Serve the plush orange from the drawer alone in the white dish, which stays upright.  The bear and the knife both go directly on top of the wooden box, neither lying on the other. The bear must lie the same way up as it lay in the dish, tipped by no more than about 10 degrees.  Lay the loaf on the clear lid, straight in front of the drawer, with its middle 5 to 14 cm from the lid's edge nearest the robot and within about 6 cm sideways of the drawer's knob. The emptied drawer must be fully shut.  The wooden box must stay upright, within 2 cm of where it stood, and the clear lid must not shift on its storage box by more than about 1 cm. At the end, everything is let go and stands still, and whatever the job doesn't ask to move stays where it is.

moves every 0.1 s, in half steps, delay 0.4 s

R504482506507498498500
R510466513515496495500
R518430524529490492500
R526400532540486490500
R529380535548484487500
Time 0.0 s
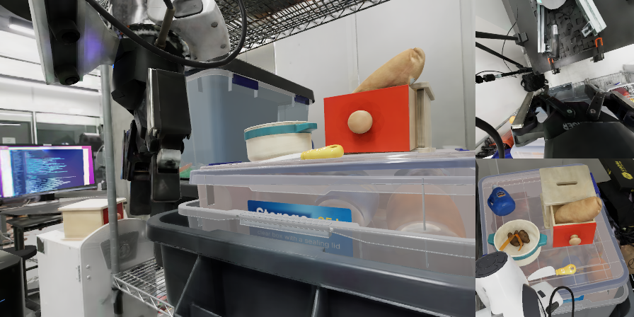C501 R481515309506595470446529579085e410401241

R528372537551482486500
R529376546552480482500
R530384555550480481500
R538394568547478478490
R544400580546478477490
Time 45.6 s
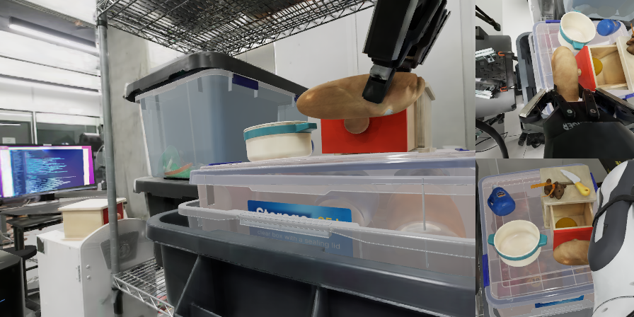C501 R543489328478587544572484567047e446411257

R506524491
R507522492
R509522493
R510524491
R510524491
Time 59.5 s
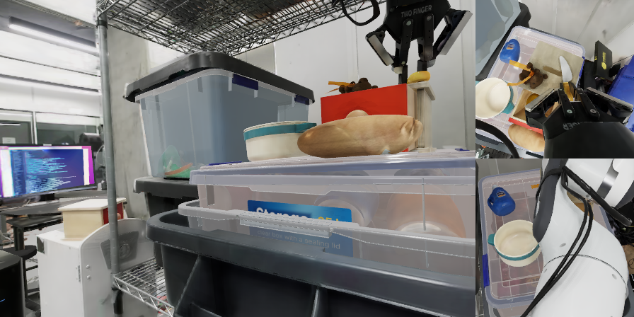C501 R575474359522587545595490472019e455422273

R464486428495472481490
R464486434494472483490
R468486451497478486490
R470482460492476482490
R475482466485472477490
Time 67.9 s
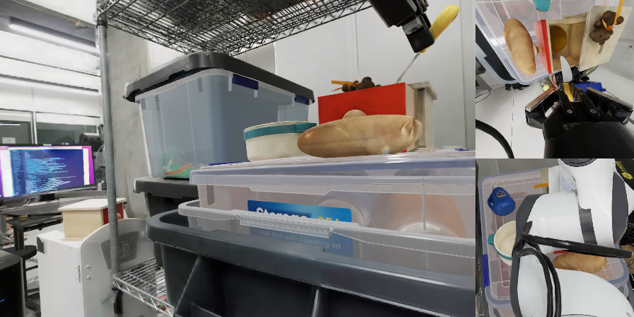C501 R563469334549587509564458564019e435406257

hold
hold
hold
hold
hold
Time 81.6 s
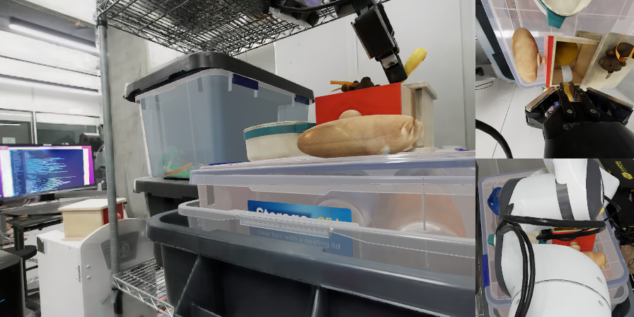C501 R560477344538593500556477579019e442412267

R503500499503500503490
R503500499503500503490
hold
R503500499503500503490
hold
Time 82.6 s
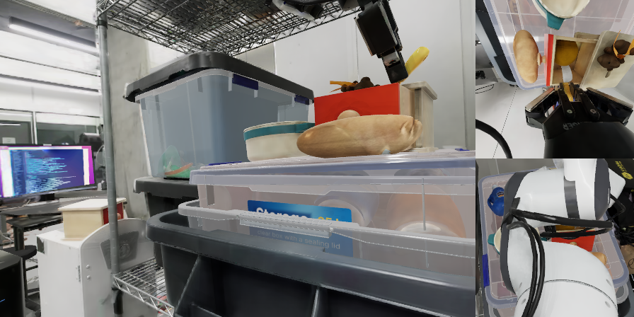C501 R559477343534594504557476578019e442412266

hold
hold
hold
hold
hold
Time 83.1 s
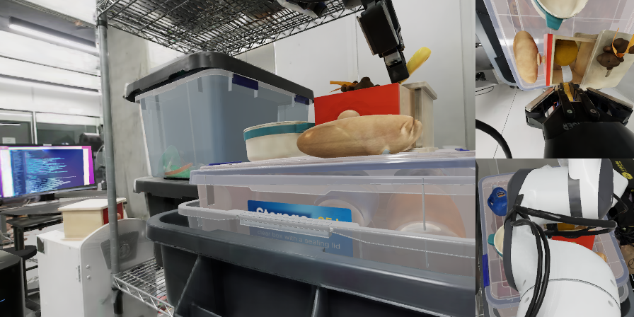C501 R560477343532594505558476578019e443412266

hold
R498500499
R498500499502500501490
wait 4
R496500500
hold
R496500499502502501490
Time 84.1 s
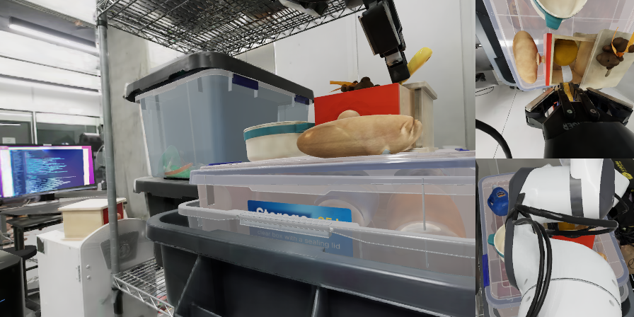C501 R560477344532595506558476578019e443412266

hold
hold
R496500499
R496500500
R496500500
R496500500
R496500500
R496500500
R496500500
R496500500502502501490
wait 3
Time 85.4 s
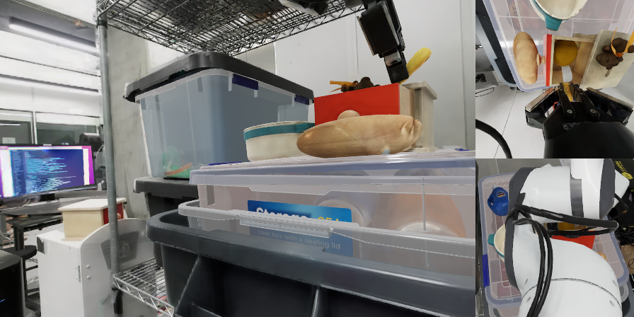C501 R560477343532595506559475577019e443412266

hold
hold
R501500503502502501490
hold
hold
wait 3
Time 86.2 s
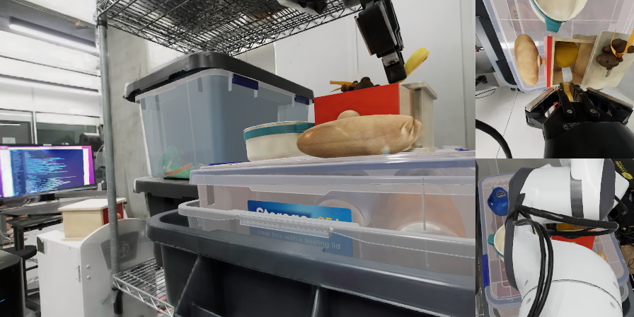C501 R559477343531595507560475576019e443412266

R503500499502500501490
hold
hold
R503500499501500503490
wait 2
R501500498
hold
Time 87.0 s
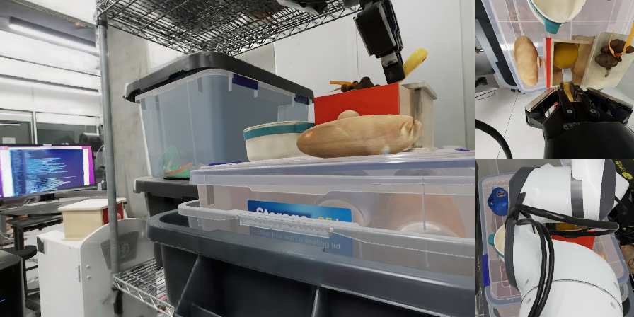C501 R559477344530595508561474575019e443412266

R500500500501500503490
hold
hold
hold
hold
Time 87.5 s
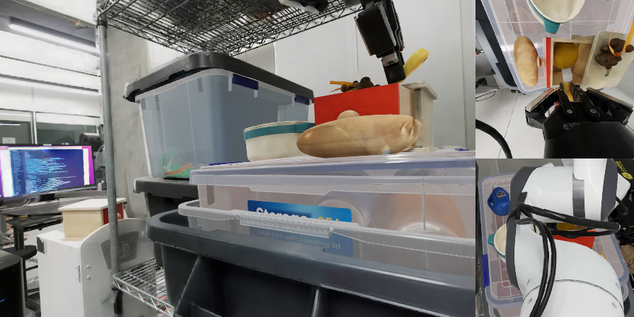C501 R559477344530595508561474575019e443412266

R498500499501500503490
hold
hold
R500500500501500503490
hold
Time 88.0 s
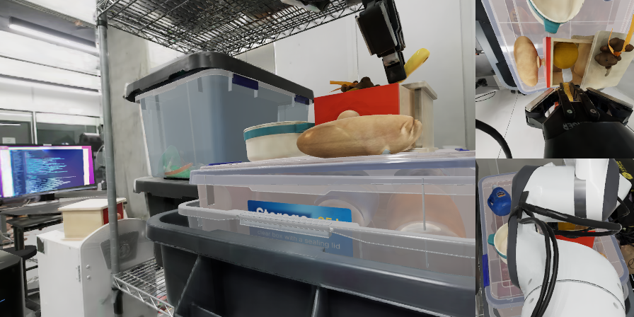C501 R559477344529595509561474575019e443412265

hold
R500502500501500503490
hold
R502502501503502503490
hold
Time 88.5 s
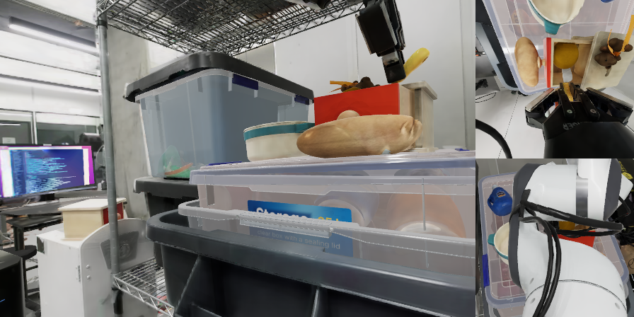C501 R559477343528596510561474575019e443412265

hold
hold
R499500502502500501490
hold
R500500500503500503490
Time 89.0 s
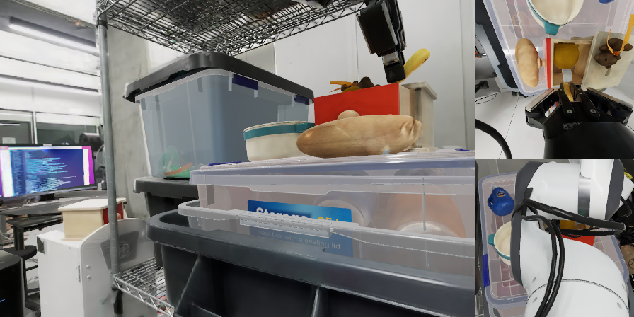C501 R559477343526596511562474574019e444412265

hold
R501500498
hold
R498502499503500503490
hold
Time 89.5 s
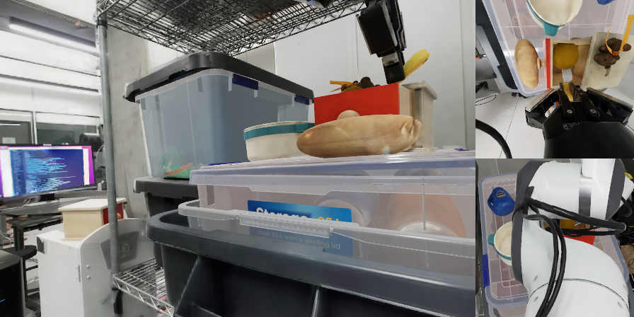C501 R559477344526596512563474574019e444412265

hold
hold
R500500500504500501490
hold
hold
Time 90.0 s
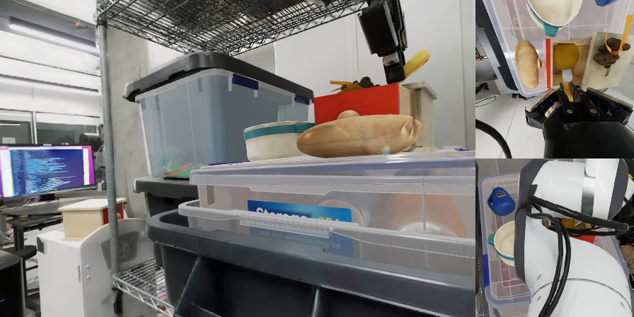C501 R559477343524596513563474573019e444412265

hold
hold
hold
hold
R500500500501500503490
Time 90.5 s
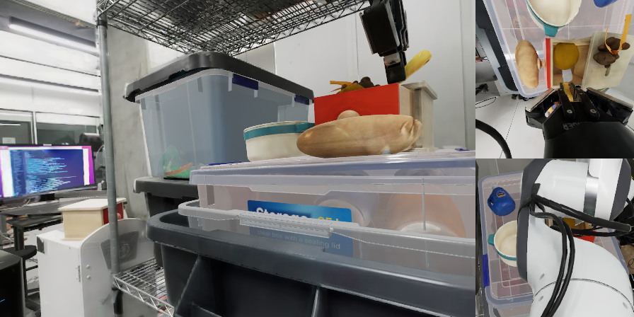C501 R559477343523596514563474573019e445412265

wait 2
R500500500501502503490
hold
R498500499500502504490
hold
R500500500500500504490
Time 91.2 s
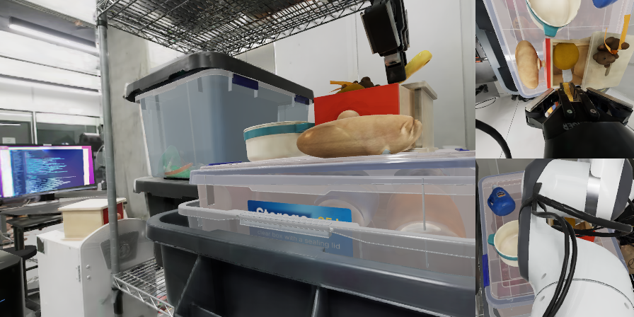C501 R559477343522596515564473573019e445412265

hold
R499500502502500505490
hold
hold
R500500500501500503490
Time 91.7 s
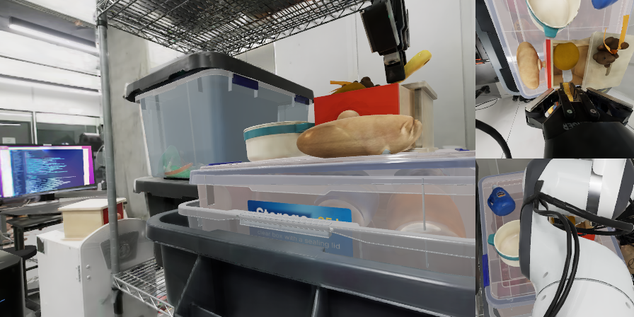C501 R558477343520597516565475572019e445413265

hold
R498500499501500503490
R498500499502500505490
hold
hold
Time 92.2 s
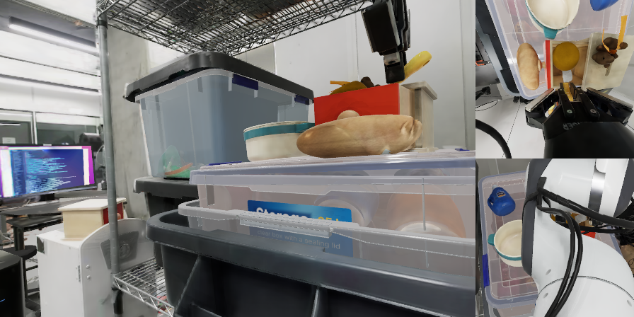C501 R558477343518597517565475572019e446413265

R500500500501502503490
hold
R499502502503502503490
hold
R500500500502502505490
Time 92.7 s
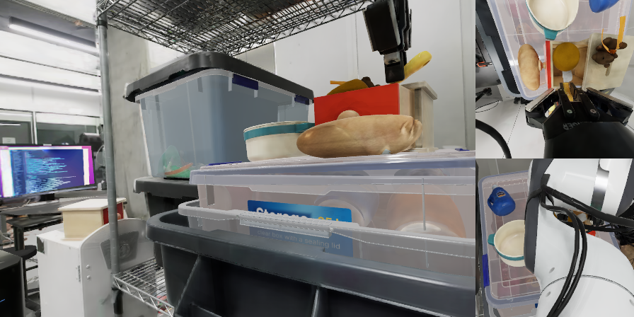C501 R558477343516597518566476571019e447414265

hold
R500500500503500508490
R497500501505500509490
R497500503506500511490
R497500503508500514490
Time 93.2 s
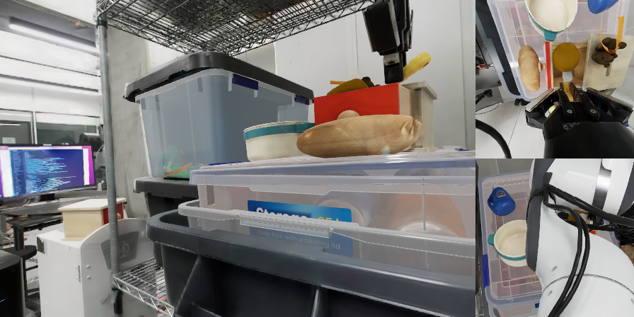C501 R558477343514597519567477571019e448414265

R499500504508500514490
R499502502508500514490
R501502503508502514490
R499502502508502514490
R501502503508502514490
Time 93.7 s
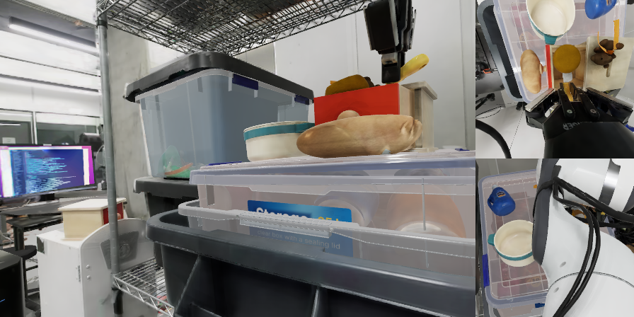C501 R557477344507597523569479569019e450415266

R502502501508502514490
R502500501508502514490
R503500499508502514490
R503500499508502514490
R503500497508504514490
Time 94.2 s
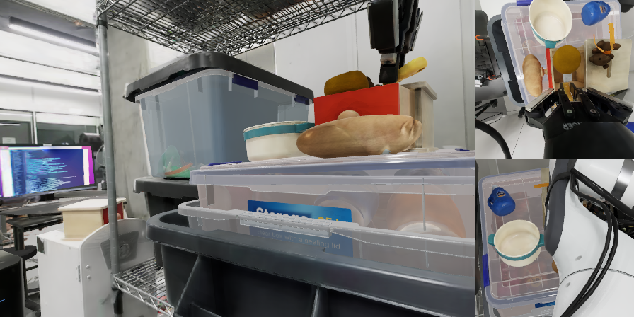C501 R556477344498596528572482567019e453417266

R505500498508504514490
R505498498508504514490
R504498500508504512490
R503498499508504512490
R503498499508504512490
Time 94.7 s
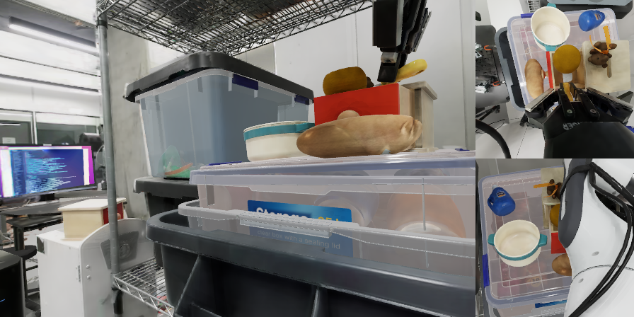C501 R556477344490594533574485565019e457420265

R501498498508504514490
R501496498508504514490
R503498499508504512490
R502498501508504512490
R500498500508504512490
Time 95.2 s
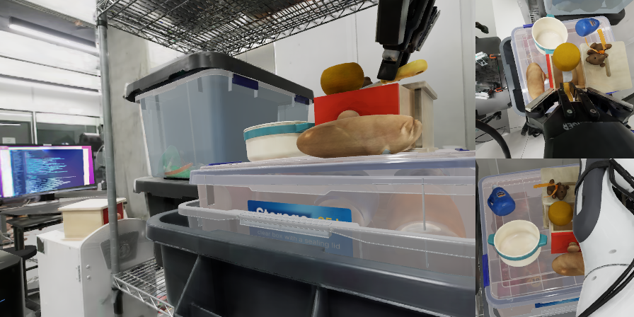C501 R555476344482590539576488563019e460422265

R500498500508506514490
R500498500508506514490
R503498499505506509490
R503500499502504505490
hold
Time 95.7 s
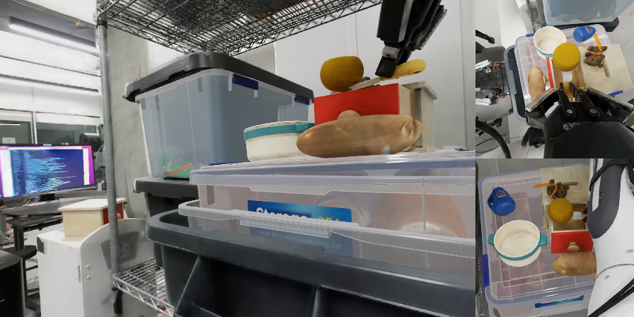C501 R555475344476586545578490562019e462423264

hold
hold
R503504499
R503504499
R503504499
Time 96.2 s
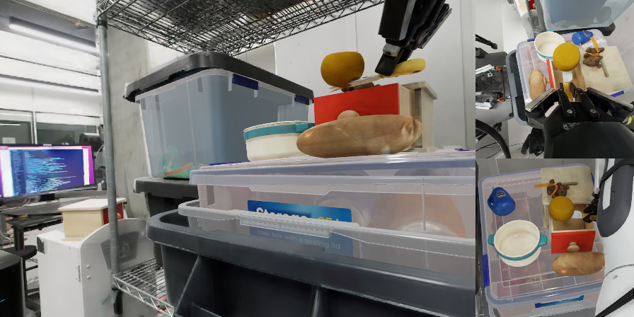C501 R555474344473584547578490561019e464424263

hold
hold
hold
hold
hold
hold
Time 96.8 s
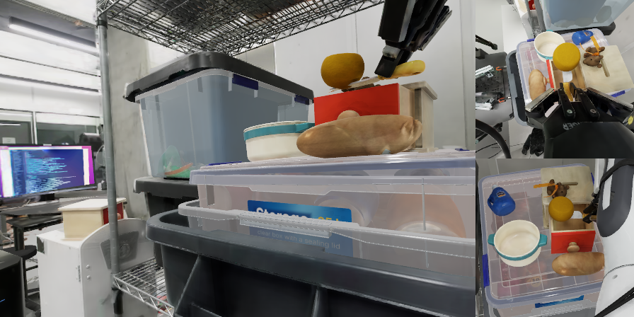C501 R555475344473584547579491561019e464424263

R487498506
R473496513
R455496521500506500490
R438494527500512500490
R423496528502522501490
R409498524504530500490
R400502519506536500490
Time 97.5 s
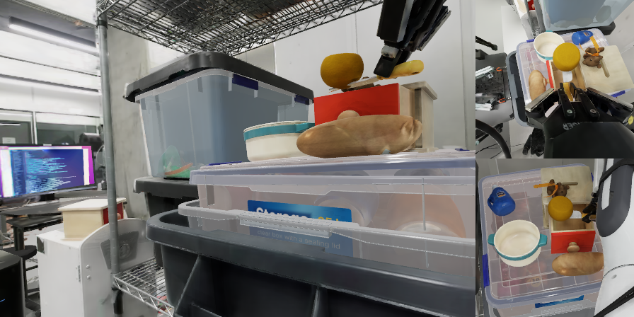C501 R554475345473584547579492560019e462423263

R392506513506538502490
R388510507506540502490
R386512507506540502490
R390520506504540500490
R393524505501538498490
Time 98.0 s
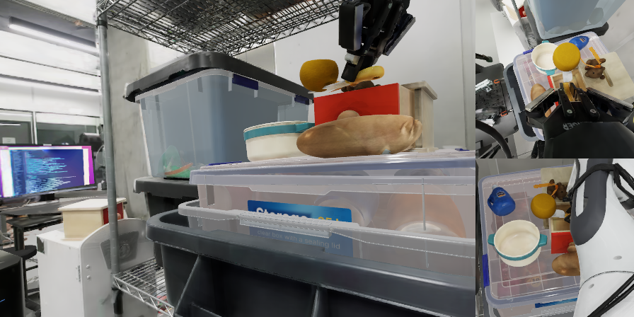C501 R544474353480583552588492546019e451415261

R405538506495534496490
R418548506491530494490
R438558504483522489490
R454564503475516486490
R468552500468510483490
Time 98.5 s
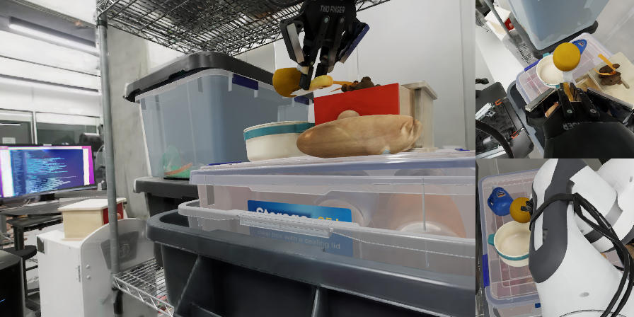C501 R529475359491582557597494524019e436407256

R477538499465506480490
R485524500463502479490
R490514503463500479490
R496508505462498481490
R496508505461498485490
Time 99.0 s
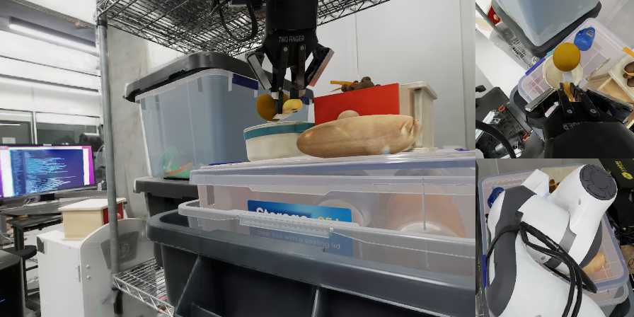C501 R521484361501590544599492515019e431405255

R499508504461498485490
R500508504459496484490
R501506503459496484490
R502504501459496484490
R504498495465496486490
